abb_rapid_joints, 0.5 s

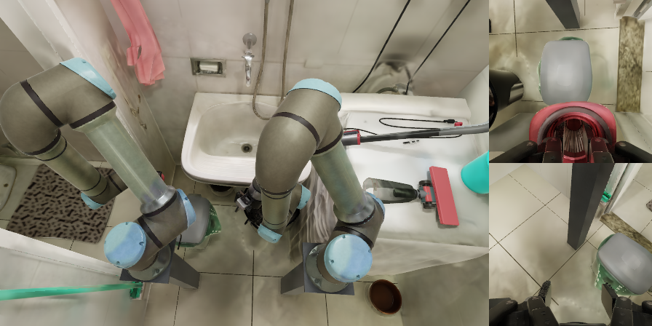R joints -29 -127 -149 16 112 110, 200 -6 786, -26 32 -91, 73 68 4, 59. L joints -45 -129 -143 -3 81 46, 358 411 731, 4 -17 -99, 1 99 -17, 23. Camera -136 -25 1857, 48 2 -88, 6 -100 1
T_ROB_R: MoveAbsJ [-28.6,-127.5,-148.6,15.6,112.4,110.4], vmax, fine, tool0;
T_ROB_R: g_MoveTo 59.4;
T_ROB_L: MoveAbsJ [-45.4,-129.4,-143.1,-3.1,81.2,46.1], vmax, fine, tool0;
T_ROB_L: g_MoveTo 23.3;

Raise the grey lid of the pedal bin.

T_ROB_R: MoveAbsJ [-28.2,-177.1,-133.7,74.0,110.9,106.5], vmax, fine, tool0;
T_ROB_R: g_MoveTo 59.6;
T_ROB_L: MoveAbsJ [-41.9,-150.0,-149.0,28.1,80.0,49.4], vmax, fine, tool0;
T_ROB_L: g_MoveTo 42.1;
